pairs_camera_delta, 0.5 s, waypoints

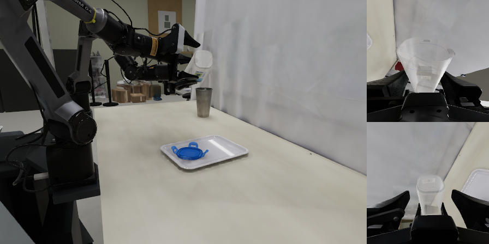R 35 -189 694, 87 11 49, -6 99 -12, 98. L 34 -175 780, 97 2 -24, 5 -99 13, 69. Camera 323, 0 -96 -29

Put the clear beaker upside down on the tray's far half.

R: position x=+14 y=+4 z=+12 rotation rx=-0.5 ry=-0.3 rz=+0.0 grip=+1 | L: position x=+0 y=+0 z=+0 grip=-7
